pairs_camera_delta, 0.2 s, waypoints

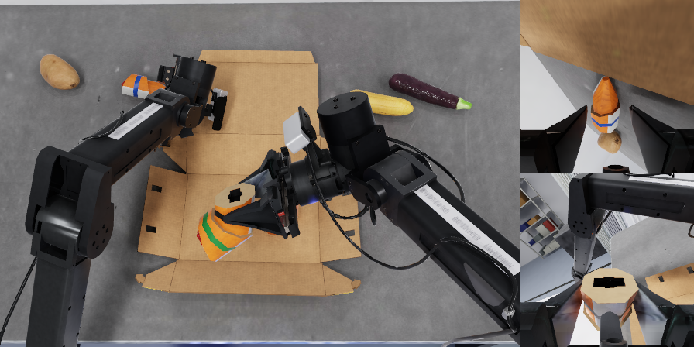R -36 42 643, -94 29 18, 0 -52 85, 50. L -198 -156 988, -41 -28 87, -22 95 21, 48. Camera 848, -1 -46 -89

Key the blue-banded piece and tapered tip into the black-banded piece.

R: rotation rx=+0.1 ry=+0.0 rz=+0.0 grip=-42 | L: position x=-5 y=-6 z=+14 rotation rx=+2.8 ry=-1.4 rz=+0.2 grip=-1
